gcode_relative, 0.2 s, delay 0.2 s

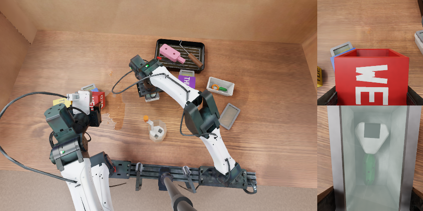R 364 86 65, 15 0 -99, 29 -96 5, 70. L 221 294 217, 82 0 -58, 0 -100 0, 55. Camera -19 39 858, 37 1 -93, 6 -100 1

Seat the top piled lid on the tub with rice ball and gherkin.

T1 G91 G1 X-0.3 Y0.3 Z0.2 A0.0 B0.0 C0.0 S67.7
T2 G91 G1 X0.0 Y0.0 Z0.0 A0.0 B0.0 C0.0 S14.0
